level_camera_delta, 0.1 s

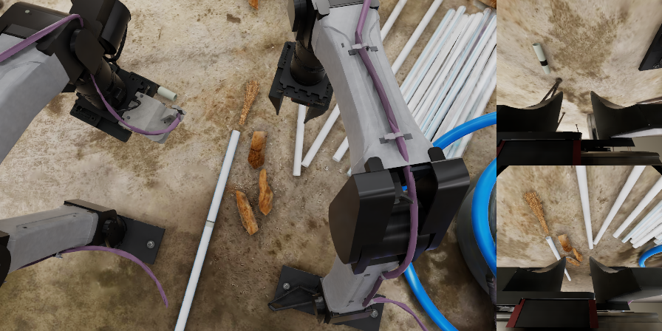R 82 577 209, -1 100 -3, 95 0 -31, 49. L -251 576 218, 0 100 -2, -45 -2 -89, 58. Camera 696, 0 98 18, 100 0 0

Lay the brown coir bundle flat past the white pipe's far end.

done
